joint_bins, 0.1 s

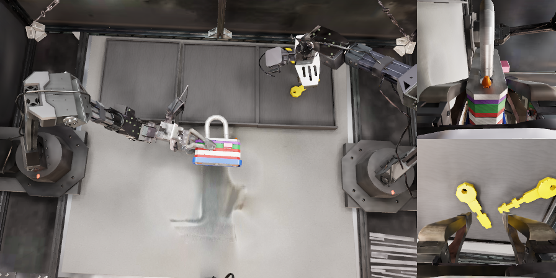R joints -49 10 22 -7 62 -52, 285 -253 60, 1 -11 -99, 99 12 -1, 41. L joints 18 26 50 30 -76 -97, 40 9 106, -18 -98 -1, 1 -1 100, 38. Camera -164 10 1061, 23 1 -97, 5 -100 0

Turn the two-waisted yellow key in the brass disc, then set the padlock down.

126 133 121 130 131 140 204 128 128 128 128 128 128 0
